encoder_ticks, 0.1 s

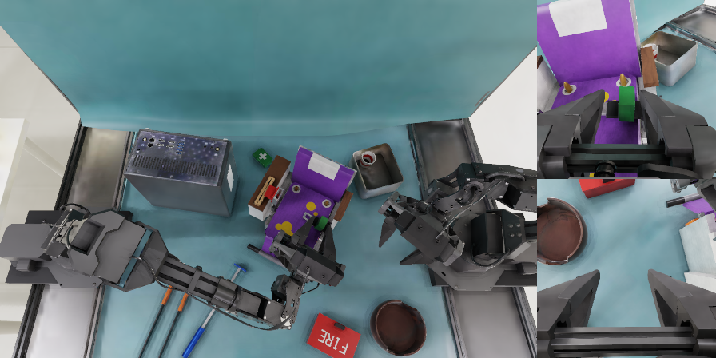R joints -12 -37 47 29 66 -70, -43 -238 201, -36 34 -87, 68 74 1, 45. L joints -20 40 -12 -97 -80 76, 17 -94 172, 89 -42 -19, -45 -87 -20, 34. Camera -189 14 860, 42 1 -91, 1 -100 0
1915,1631,2585,2377,2799,1249,45,1826,2506,1913,947,1140,2913,34

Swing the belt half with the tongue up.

1915,1631,2585,2377,2799,1249,45,1833,2524,1907,951,1149,2912,35
